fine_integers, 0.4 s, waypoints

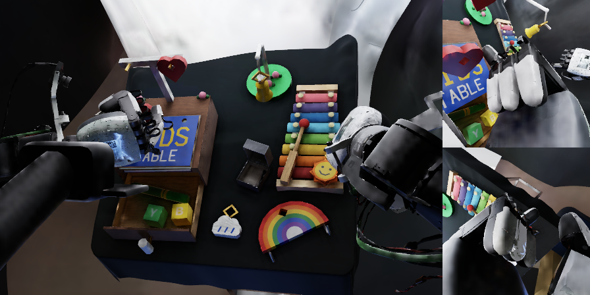R 320 -266 127, -16 -39 -91, -82 -46 34, 32, tips 12 96 75, 12 39 80, 17 73 10, 36 72 1, 51 71 -11. L 444 150 166, 62 -3 -78, 1 -100 5, 50, tips 38 -108 75, 36 -32 79, 22 -73 14, 35 -72 0, 48 -70 -14. Camera -5 -194 724, 53 26 -80, 14 -97 -22
32000,-26593,12694,23704,-13112,769,3185,1244,9598,7520,1209,3904,7984,1695,7341,985,3556,7188,69,5109,7078,-1058,44422,15029,16598,29259,366,10155,5021,3832,-10827,7541,3584,-3159,7870,2222,-7312,1407,3473,-7220,-15,4817,-7023,-1407

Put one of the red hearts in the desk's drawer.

31998,-26587,12694,23705,-13110,769,3746,1248,9568,7514,1212,3942,7973,1696,7341,986,3556,7188,68,5109,7078,-1058,36563,10586,12012,30230,577,4916,66,3830,-10865,7546,3584,-3156,7871,2222,-7312,1407,3471,-7220,-17,4816,-7023,-1407
